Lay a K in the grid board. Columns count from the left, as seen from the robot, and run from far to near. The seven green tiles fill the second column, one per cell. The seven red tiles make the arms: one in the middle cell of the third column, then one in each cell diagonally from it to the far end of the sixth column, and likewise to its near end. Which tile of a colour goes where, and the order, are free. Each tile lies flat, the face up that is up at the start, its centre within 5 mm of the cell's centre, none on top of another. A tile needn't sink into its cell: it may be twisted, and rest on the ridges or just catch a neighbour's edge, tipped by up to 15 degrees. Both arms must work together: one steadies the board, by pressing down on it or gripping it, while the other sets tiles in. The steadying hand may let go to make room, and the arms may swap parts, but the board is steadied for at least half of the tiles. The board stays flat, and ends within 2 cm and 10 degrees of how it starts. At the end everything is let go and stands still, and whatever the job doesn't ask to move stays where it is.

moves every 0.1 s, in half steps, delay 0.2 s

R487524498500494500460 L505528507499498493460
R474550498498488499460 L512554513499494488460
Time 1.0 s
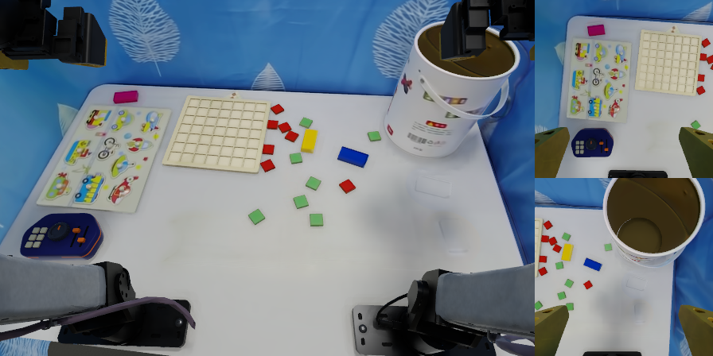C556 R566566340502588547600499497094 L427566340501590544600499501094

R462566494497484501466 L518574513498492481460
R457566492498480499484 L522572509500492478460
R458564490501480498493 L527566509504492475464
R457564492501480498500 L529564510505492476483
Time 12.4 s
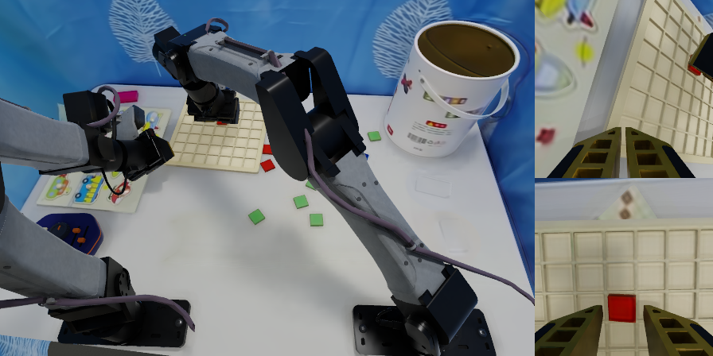C556 R466636381508592538599497487048 L440636356535575557583447519002

R493408510513500513500 L498508495
R488382514518500518500 L498508495
R514398498520508514500 L498508495
R541426480518514509500 L498508495
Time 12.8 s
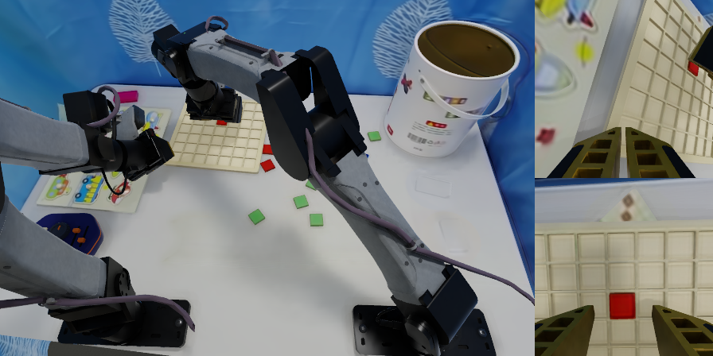C556 R466632382506591540599500487048 L440636356535575557583447519002

R566456462513520502500 L498508495
R575476457511524496500 L498508495
R576482460511526496500 L500508496
R575482462513528497500 L500508496
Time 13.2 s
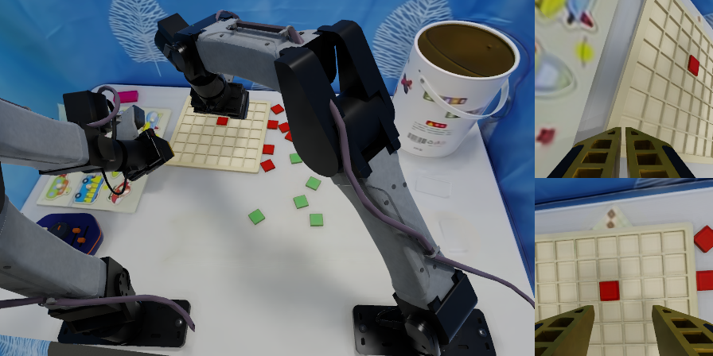C556 R474627376508589545598502479048 L440636356535575557583447519002

R574474464514528498500 L498508495
R576472464514528498500 L498508495
R576468464514528498500 L498508495
R576468464514528498500 L498508495
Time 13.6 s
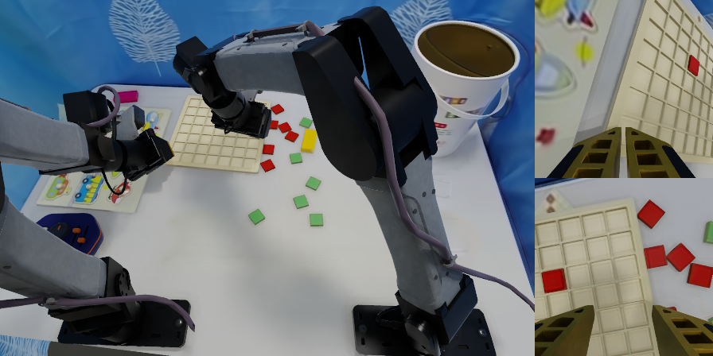C556 R486630368517588545594498467048 L440636356535575557583447519002

R577470467516528499500 L498508495
R577472467516528499500 L498508495
R569478474514526498500 L498508495
R559484481513522500500 L498508495
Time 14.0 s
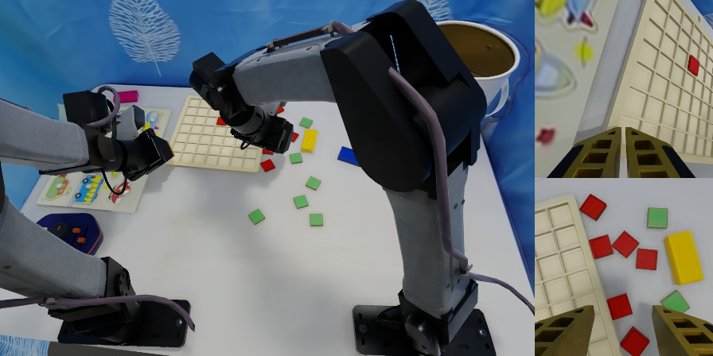C556 R498630360526585545590496456048 L440636356535575557583447519002

R546492489512520499500 L500508496
R541498489509518500500 L500508496
R533500497509516500500 L498508495
R530500499509514500500 L498508495
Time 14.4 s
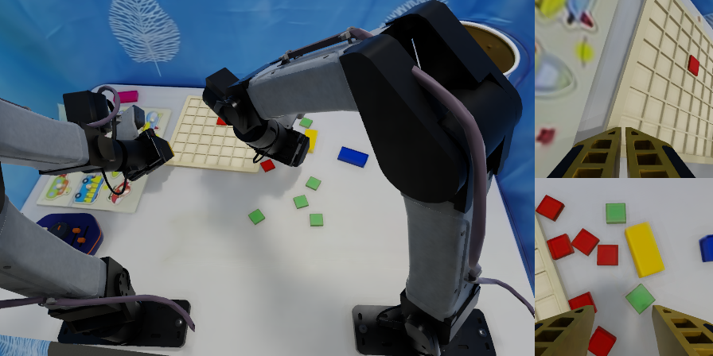C556 R505632355532584545586495449048 L440636356535575557583447519002

R522496505511512501500 L498508495
R520498505509512500500 L498508495
R517500506507510499500 L498508495
R514502507506506501500 L498508495
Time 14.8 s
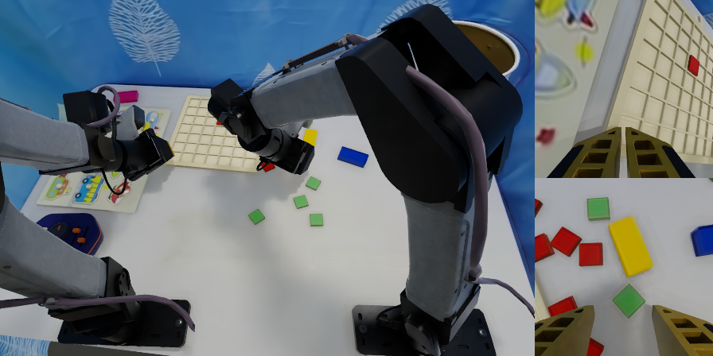C556 R507634354534583545583496445048 L440636356535575557583447519002

R513508505503504499500 L498508495
R514512503 L500508496
R513508505 L500508496
R514508503 L498508495
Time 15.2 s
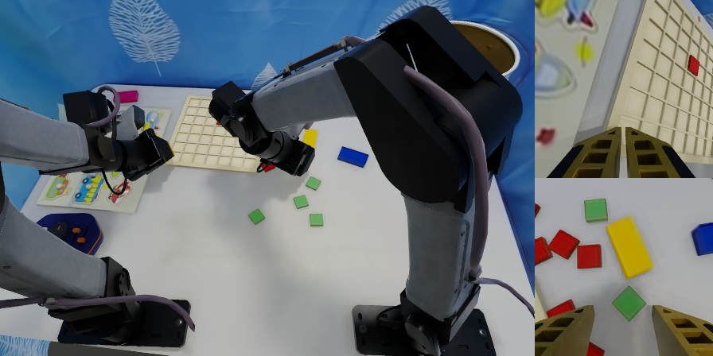C556 R507635355533582546583498444048 L440636356535575557583447519002

R517508502 L498508495
R516508504 L498508495
R514506503 L498508495
R514506503 L498508495
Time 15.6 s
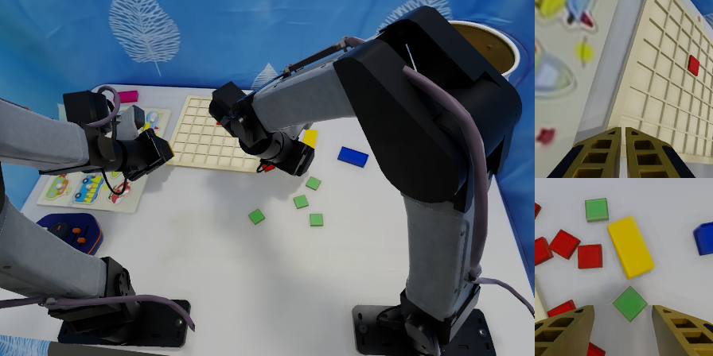C556 R507635355533582546583499444048 L440636356535575557583447519002

R514510503 L498508495
R512514504 L498508495
R506518501 L498508495
R504512500 L500508496
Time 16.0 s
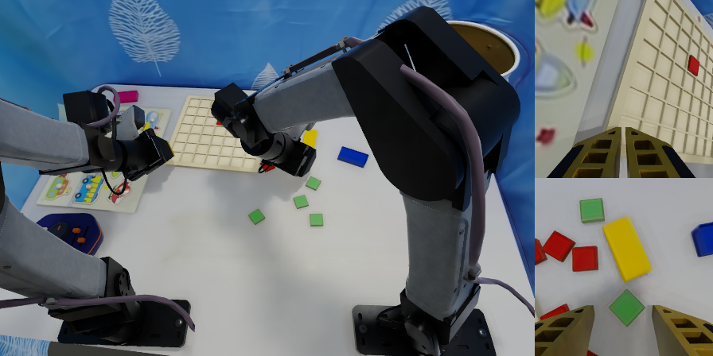C556 R508637355534582546582498443048 L440636356535575557583447519002

R504506500 L500508496
L498508495
L498508495
L498508495
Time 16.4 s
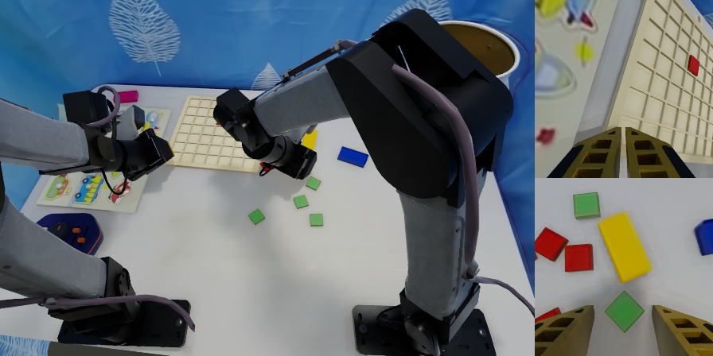C556 R509638355535582546582497442048 L440636356535575557583447519002

L498508495
L498508495
L498508495
L498508495
R500500500500500500478 L498508495
R500500500500500500478 L500508496
R497478501506500505489 L500508496
R496454503511500510495 L498508495
R488432510515500514495 L498508495
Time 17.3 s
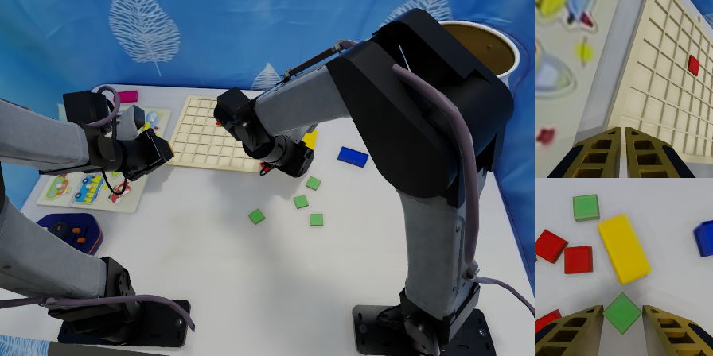C556 R509638355535581546582498442032 L440636356535575557583447519002

R478410520521500520495 L498508495
R458426535516484517505 L498508495
R440448548510468512500 L498508495
R424464558504456506500 L498508495
